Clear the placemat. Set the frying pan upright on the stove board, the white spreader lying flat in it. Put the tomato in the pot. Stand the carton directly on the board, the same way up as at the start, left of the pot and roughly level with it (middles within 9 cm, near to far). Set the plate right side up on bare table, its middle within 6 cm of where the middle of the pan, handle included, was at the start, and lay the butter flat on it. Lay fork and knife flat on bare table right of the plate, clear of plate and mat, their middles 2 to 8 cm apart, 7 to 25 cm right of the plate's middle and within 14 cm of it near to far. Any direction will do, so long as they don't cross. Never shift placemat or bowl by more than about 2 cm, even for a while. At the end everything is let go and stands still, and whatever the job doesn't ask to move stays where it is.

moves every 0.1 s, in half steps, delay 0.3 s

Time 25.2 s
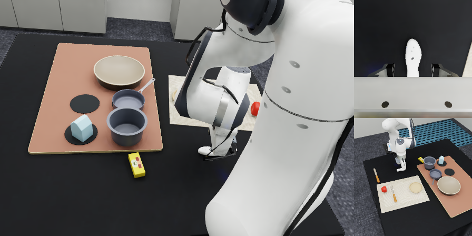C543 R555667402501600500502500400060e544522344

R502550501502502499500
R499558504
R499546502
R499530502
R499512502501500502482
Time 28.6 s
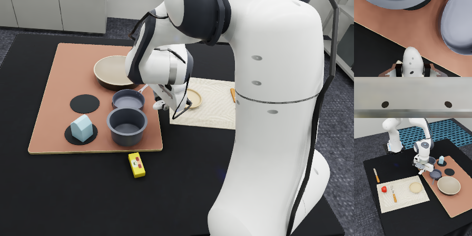C543 R508662437500600501566501425033e527532353

R421530521498468501490
R464560520500482500490
R488574509500494500490
R501560502
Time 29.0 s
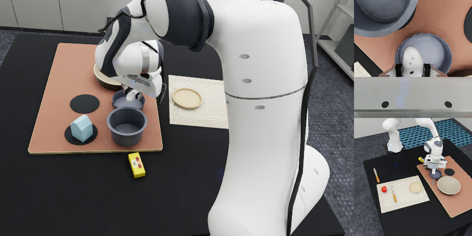C543 R484661441499600500591501459033e521537357

R497540503
R494516502
R496510499
R498506501500498500514
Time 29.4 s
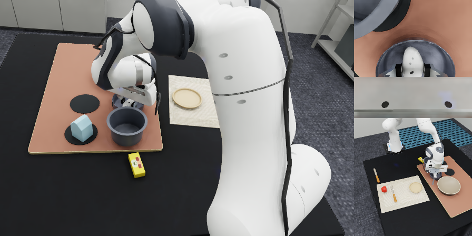C543 R481674443500600500593500464033e517546363

R498502501500498500513
R498502501500500500510
hold
hold
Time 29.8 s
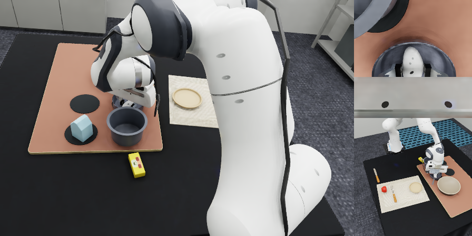C543 R481676443500600500593500464040e516547364

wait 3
R500478500
R500454500
R515430508500502500492
R531424516500504500492
R574450544500510500495
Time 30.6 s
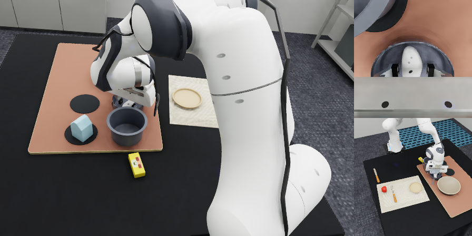C543 R480674444500600500593500464045e517546364

R603474567499514498500
R622496583500516500500
R612500584498518501500
R604506579498518501500
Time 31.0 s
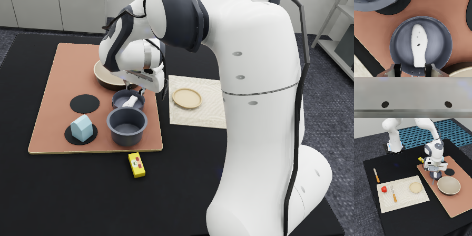C543 R490661450500600501591501458037e523540361

R604510579500516500500
R583522562501512502500
R563532547498508501500
R528534526
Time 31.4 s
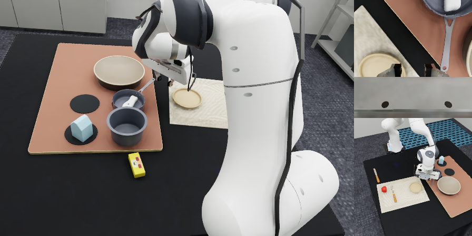C543 R515661468500600501584500446037e530545370

R510528514
R501512502
hold
hold
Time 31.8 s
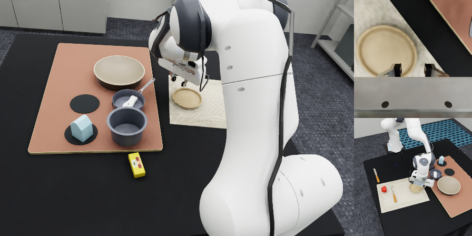C543 R527668476500600500581500441037e533552377

hold
hold
hold
R499522498501502502500
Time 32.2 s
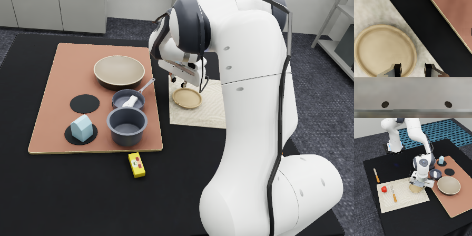C543 R527668477500600500581500442037e533553378

R498544499
R501554502
R499544504
R499518504502500499483
R499506504502500499483
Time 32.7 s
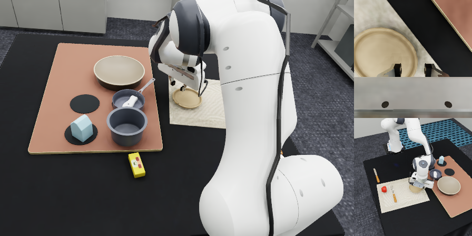C543 R527674476499600500581501441037e533555379

R499502502500500500472
R500502500500500500479
R500504500500500500488
R500504500500500500489
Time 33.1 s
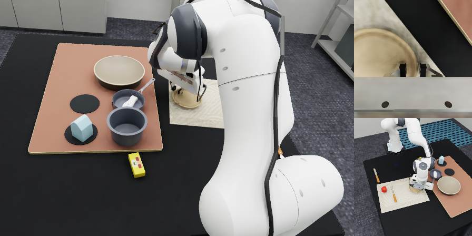C543 R527678476499600501581501441017e533558381

R498504501500500500489
R498504501
R500488500
R499472498
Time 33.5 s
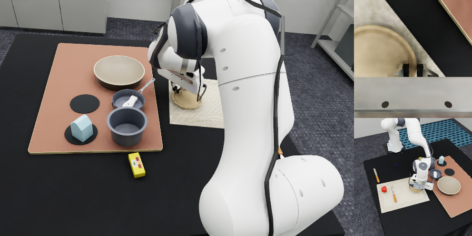C543 R527678476499600501581501441012e533558380

R511458487500504500490
R524454475499506498490
R528470474499506498491
R518484483
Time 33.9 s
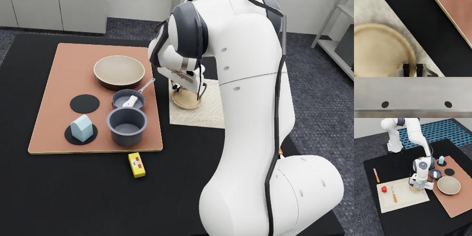C543 R527675476499600501580501441011e533556380

R506496492
R504496499
R502494501
R502494501
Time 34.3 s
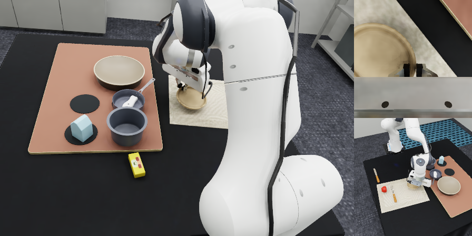C543 R531670472499600500578501438010e534550376

R502496501
R502496501
R502496499
hold
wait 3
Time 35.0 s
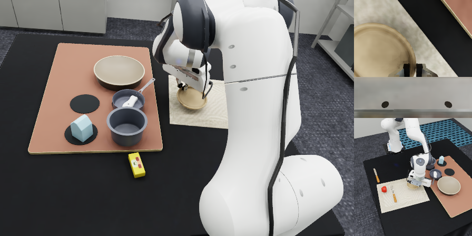C543 R531670472499600501579501438010e535550376

R513500486500504500492
R528500472500506500491
R555498444500512500492
R571498425501518502492
R585498407502524501492
R586498404502528499492
